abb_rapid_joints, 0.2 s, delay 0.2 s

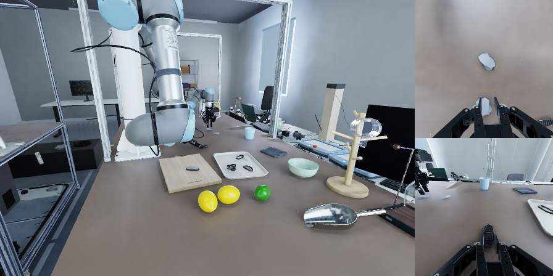R joints 4 -61 84 -54 39 71, 382 -66 16, 81 13 -58, 16 -99 0, 29. L joints -48 -120 -79 -106 -121 24, 578 325 44, 0 1 -100, -97 -23 0, 33. Camera 49 -1247 464, 29 91 -31, 95 -31 0
T_ROB_R: MoveAbsJ [3.8,-60.6,83.7,-53.6,38.8,70.9], vmax, fine, tool0;
T_ROB_R: g_MoveTo 28.8;
T_ROB_L: MoveAbsJ [-48.2,-120.4,-78.8,-105.9,-121.4,24.1], vmax, fine, tool0;
T_ROB_L: g_MoveTo 33.4;

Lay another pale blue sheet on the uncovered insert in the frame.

T_ROB_R: g_MoveTo 0.3;
T_ROB_L: MoveAbsJ [-50.2,-118.0,-79.4,-107.0,-122.7,33.5], vmax, fine, tool0;
T_ROB_L: g_MoveTo 33.8;
